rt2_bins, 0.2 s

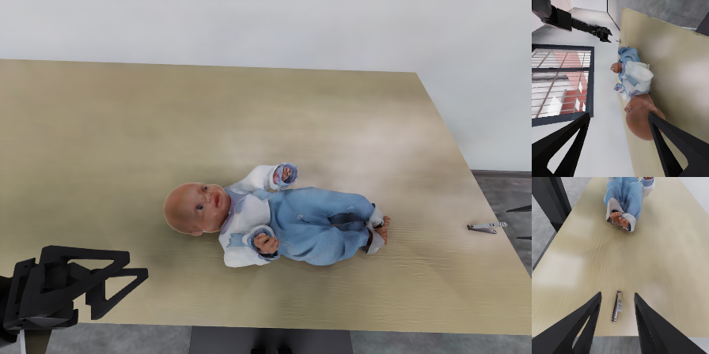R 330 -472 84, 12 77 -63, 98 0 19, 47. L 247 208 161, 38 -90 -23, -12 20 -97, 85. Base. Camera 217 24 465, 50 -1 -87, -1 -100 1

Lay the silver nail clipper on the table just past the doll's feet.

0 127 116 119 122 143 118 135 125 135 134 129 129 128 35 128 128 128
